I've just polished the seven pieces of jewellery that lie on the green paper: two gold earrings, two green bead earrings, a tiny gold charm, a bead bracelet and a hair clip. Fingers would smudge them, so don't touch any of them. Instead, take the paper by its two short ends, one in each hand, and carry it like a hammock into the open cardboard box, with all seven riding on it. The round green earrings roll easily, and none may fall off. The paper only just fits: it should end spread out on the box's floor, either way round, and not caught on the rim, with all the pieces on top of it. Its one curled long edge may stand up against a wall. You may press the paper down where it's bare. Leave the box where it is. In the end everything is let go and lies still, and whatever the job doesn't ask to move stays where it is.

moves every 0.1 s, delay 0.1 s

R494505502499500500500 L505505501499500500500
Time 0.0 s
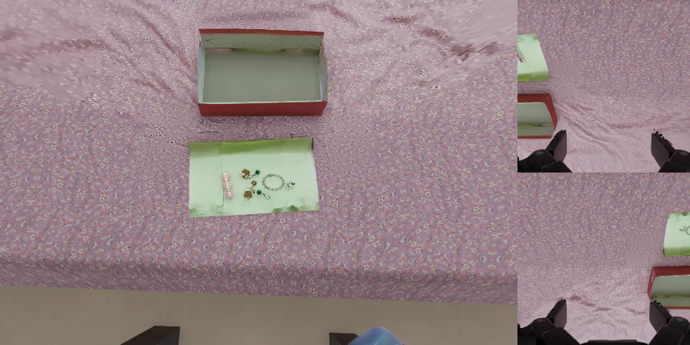C574 R585575276501588548400500503088 L404576283503588548400501505087

R489510503498500500500 L511510501498500500500
R475525508495499500491 L526525503495499500490
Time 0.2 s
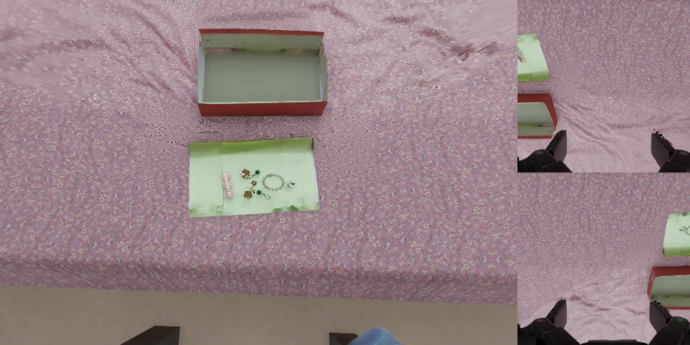C574 R584576276501588548400500503088 L405576283503588547400501505087

R466535511493499500491 L536535504493499500490
R452548515490498500482 L547549506490498500481
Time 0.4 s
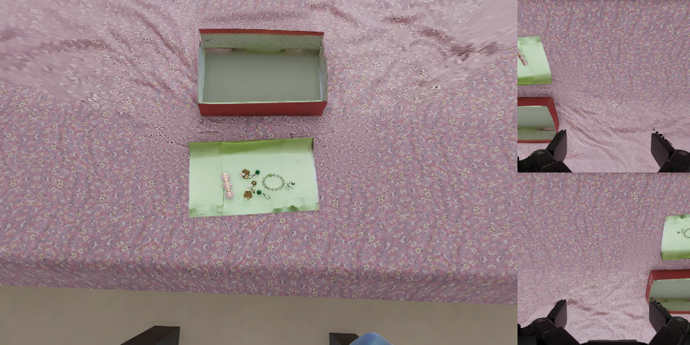C574 R580580277501589545400500503083 L410581284503589545400501504082

R449553516489499500490 L550553507489498501491
R446559517488498500482 L553559507488498501482
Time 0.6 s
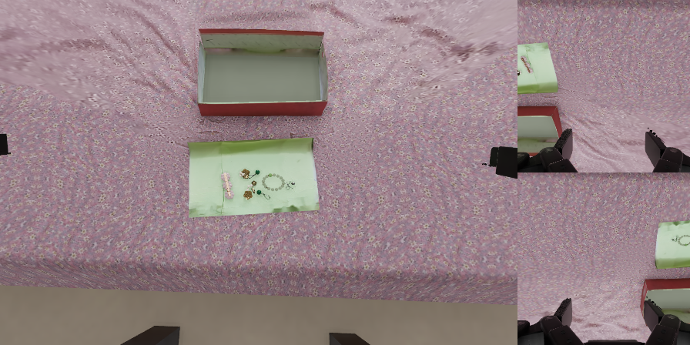C574 R571589280501592540400500502074 L418589285503592539400502503073

R448560517489498500491 L552559507489498501491
R450561515489498500481 L550561506489498500481
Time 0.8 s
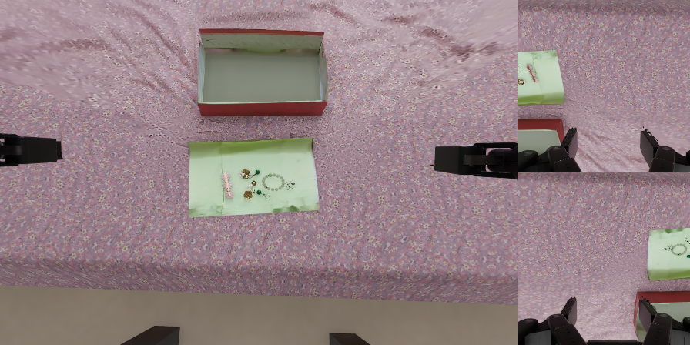C574 R562599283500594533400500500065 L428600286501595532400501502063

R451563515489498500491 L549562506489498500491
R454565514488499500482 L546565505488498500482
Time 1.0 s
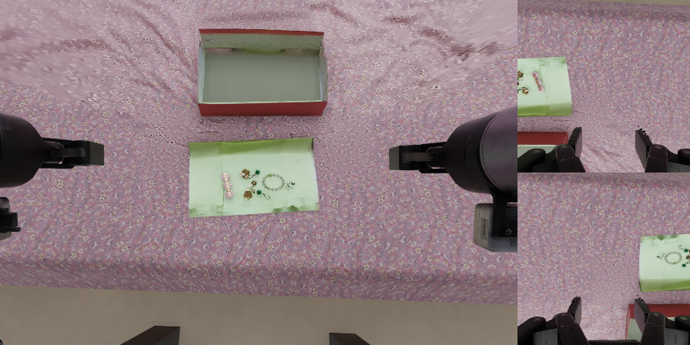C574 R553610286500596526400500499055 L437611287501597526400501500054

R456566514488498500491 L544566505489498500490
R459568512488499500487 L541567504489498500487
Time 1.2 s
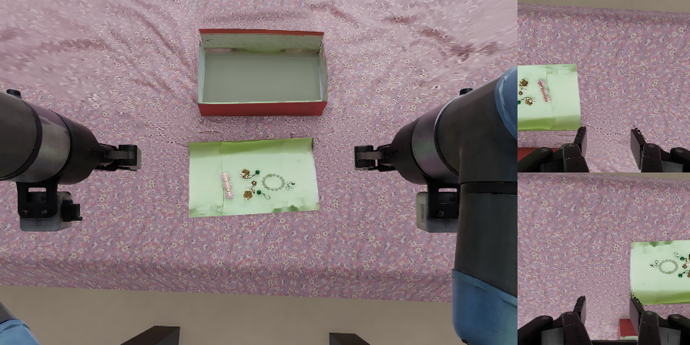C574 R544622288500598519400500498046 L445622288501598519400501499045

R460570512489498500500 L539568504489498500500
R467566509490499499500 L533564503489498500500
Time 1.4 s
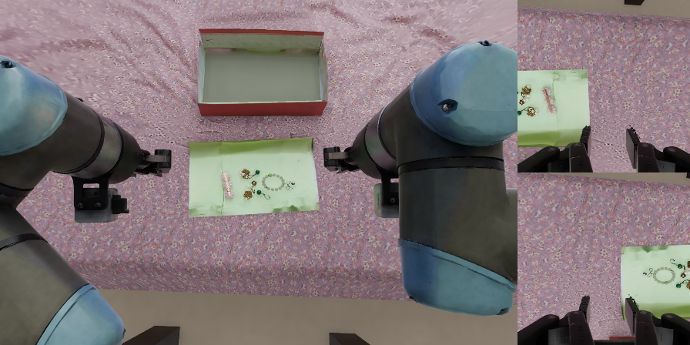C574 R537634290499599512400500497039 L452634289500599512400501497038

R472560508490498499500 L528560503490498500500
R482543505493499500500 L519543501493499500500
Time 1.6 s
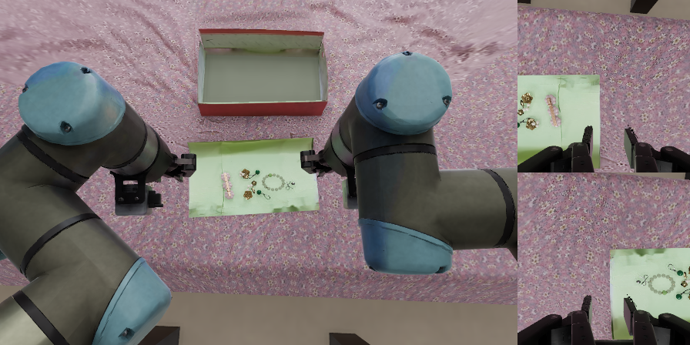C574 R531646292500600506400500496037 L458646290500600505400501496036

R487530505495499500500 L513530501496499500500
R495513502 L505512500
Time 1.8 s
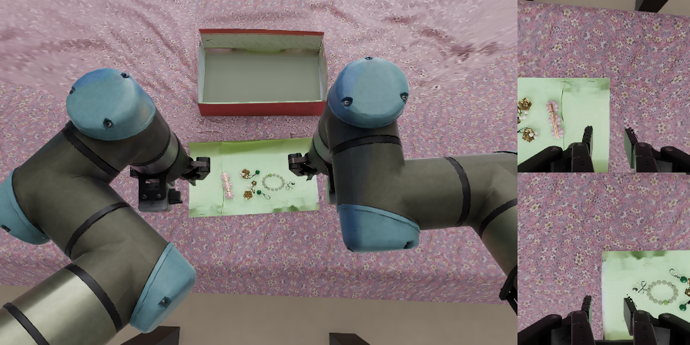C574 R528653293500600501400500495037 L461654290500600501400500495036

R497506501 L502506500
hold
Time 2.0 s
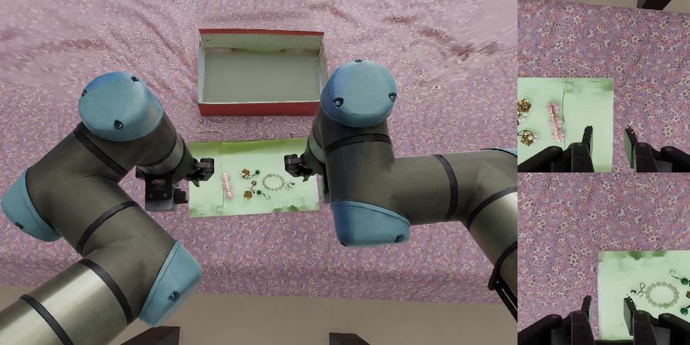C574 R527656293500600500400500495037 L462656290500600500400500495036

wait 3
R500504500 L501503500
R501507500 L501507500
R501516500 L501516500
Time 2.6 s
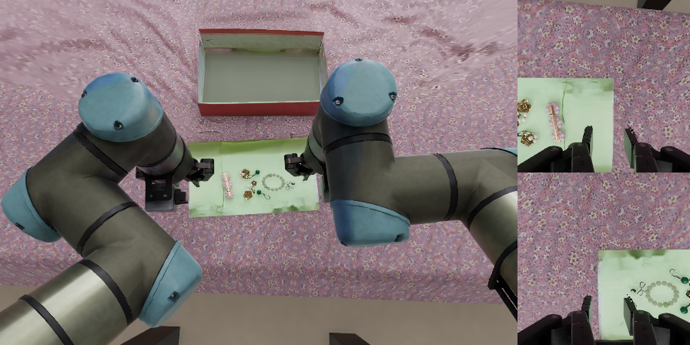C574 R527656293500600500400500495037 L462656290500600500400500495036

R501523499 L501523500
R500528499 L501527500
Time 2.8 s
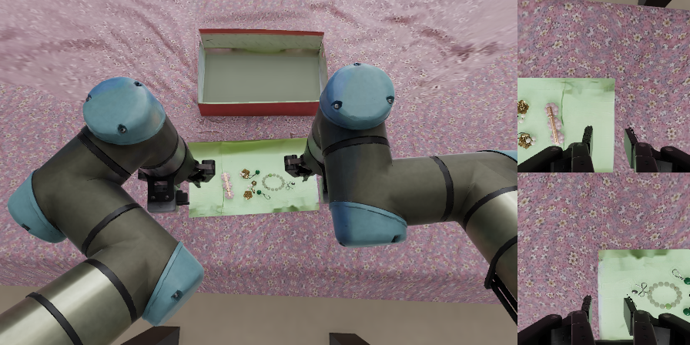C574 R527659293500600500400500495037 L462659290501600500400501495036

R500528499 L500527500499501501500
R500520500 L500519500
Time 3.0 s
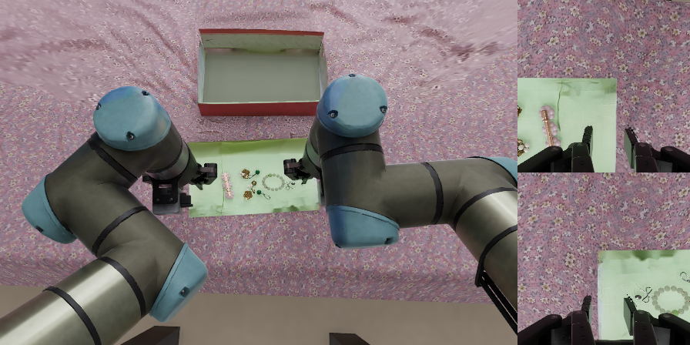C574 R527663293500600500400500495037 L462663290501600500400501495036

R501513499 L500512500
R501506500 L500506500
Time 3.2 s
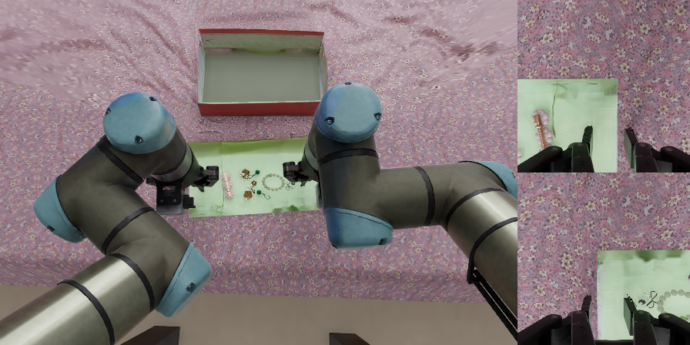C574 R527667293500600500400500495037 L462667290500600500400500496036

R500506499 L499505499
R500504500 L500503499
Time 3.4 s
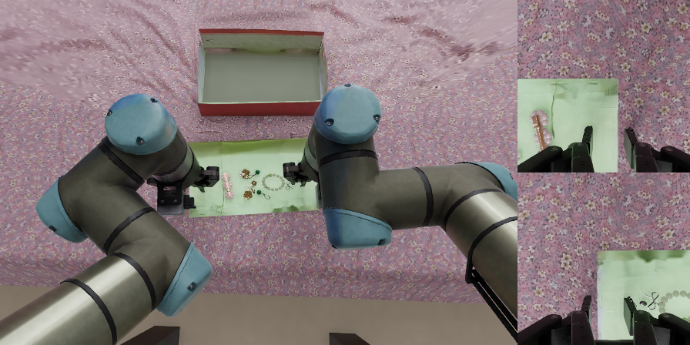C574 R527668293500600500400500495037 L462668290500600500400500496036

R500502499
hold
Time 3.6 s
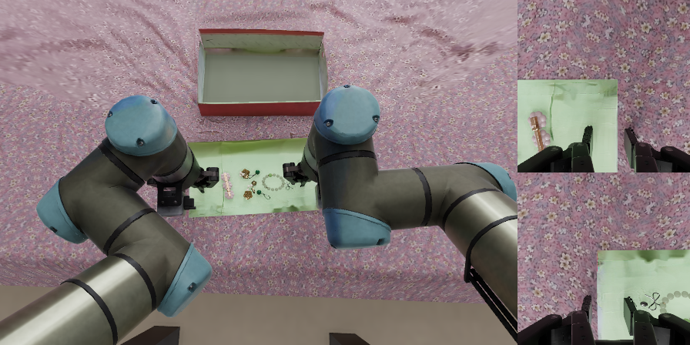C574 R527669293500600500400500495037 L462669290500600500400500496036

hold
hold
R500500500500501500480 L500500501500500500481
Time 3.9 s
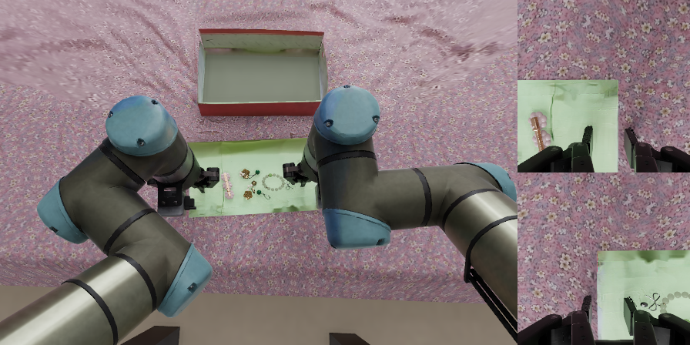C574 R527669293500600500400500495037 L462669290500600500400500496036

R500500500500501500480 L500500501500500500481
R500500500500500500464 L500500501500500500464
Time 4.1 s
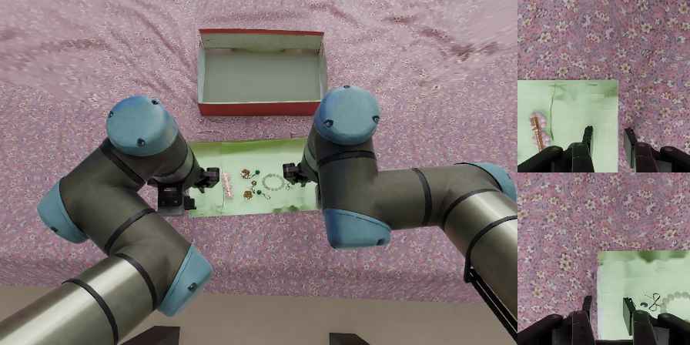C574 R527669293500600500400500495036 L462669290500600499400500496035

R500500500500500500480 L500500501500500500480
R500500500500500500484 L500500501500500500483
